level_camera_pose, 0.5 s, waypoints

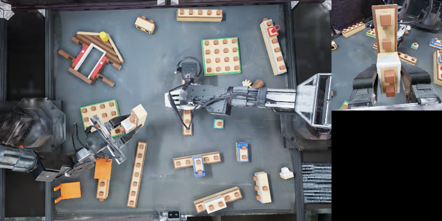R 67 844 77, -1 100 0, -100 -1 -3, 44. L -96 717 15, 80 24 55, 58 -7 -81, 31. Camera 856, -1 100 7, 100 1 0
R517711269499600500400499497044 L476679254580524555558493419031

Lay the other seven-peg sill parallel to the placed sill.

R508693261496599489400496503056 L465682268586542529534495406000
